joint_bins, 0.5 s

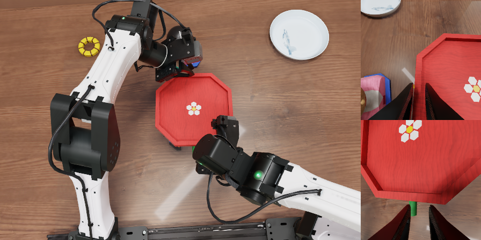R joints 58 74 44 -31 12 62, 203 -5 114, 48 30 -82, -5 -93 -36, 24. L joints -16 123 104 -59 43 71, 412 19 140, -4 -71 -70, -100 3 2, 16. Camera 30 52 850, 33 0 -94, -6 -100 -2

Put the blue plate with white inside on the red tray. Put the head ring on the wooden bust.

121 121 159 82 134 94 125 151 108 92 163 118 93 255
